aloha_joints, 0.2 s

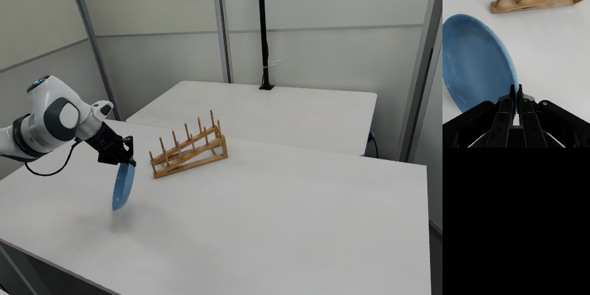R joints 3 -20 13 -140 -20 140 -10, 510 91 197, 38 -19 -91, 54 -75 39, 6. Camera -11 -626 736, 69 49 -54, 50 -85 -13
[0.046, -0.346, 0.220, -2.448, -0.352, 2.441, -0.170, 0.06]

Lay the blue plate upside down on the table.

[0.024, -0.479, 0.345, -2.544, -0.523, 2.444, 0.016, 0.00]
